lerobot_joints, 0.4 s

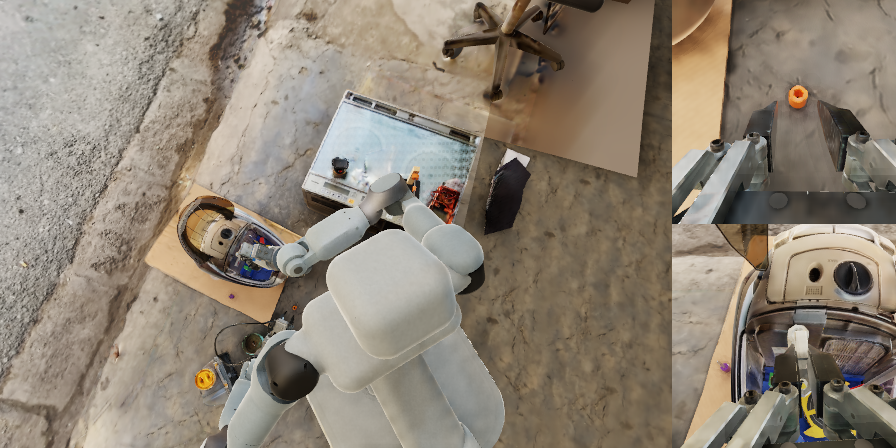R joints -13 84 -65 95 81 -25 52, 391 263 265, 50 51 -70, 72 -69 0, 8. L joints 104 -37 -4 -88 -13 -18 10, 146 233 51, 45 -56 -70, -79 -62 -1, 30. Camera 23 89 1531, 23 -13 -96, -49 -87 0
{"right_j1.pos": -13.3, "right_j2.pos": 84.1, "right_j3.pos": -65.3, "right_j4.pos": 94.5, "right_j5.pos": 81.1, "right_j6.pos": -25.3, "right_j7.pos": 52.2, "right_grip.pos": 8, "left_j1.pos": 103.6, "left_j2.pos": -37.2, "left_j3.pos": -3.6, "left_j4.pos": -88.1, "left_j5.pos": -13.2, "left_j6.pos": -18.0, "left_j7.pos": 10.1, "left_grip.pos": 29}

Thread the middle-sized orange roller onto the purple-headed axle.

{"right_j1.pos": -13.3, "right_j2.pos": 84.1, "right_j3.pos": -65.3, "right_j4.pos": 94.5, "right_j5.pos": 81.1, "right_j6.pos": -25.3, "right_j7.pos": 52.2, "right_grip.pos": 0, "left_j1.pos": 102.0, "left_j2.pos": -38.8, "left_j3.pos": -2.9, "left_j4.pos": -86.8, "left_j5.pos": -12.4, "left_j6.pos": -17.8, "left_j7.pos": 10.7, "left_grip.pos": 30}
